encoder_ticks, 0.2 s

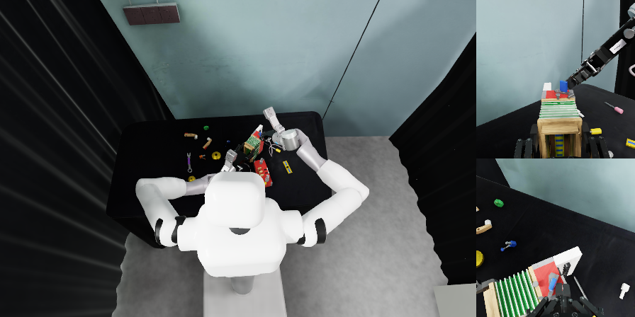R joints 57 51 -62 -99 82 44 -17, 557 -127 177, 61 36 -71, 52 -85 2, 0. L joints -60 30 107 -91 -55 -30 35, 493 -48 142, 80 -60 -2, -60 -80 0, 58. Camera -193 4 1278, 48 0 -88, 0 -100 0
2700,2628,1348,923,2980,2551,1850,0,1365,2390,3268,1010,1427,1710,2445,58

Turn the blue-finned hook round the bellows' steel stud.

2695,2629,1350,905,2990,2550,1837,0,1365,2390,3268,1010,1427,1710,2446,17
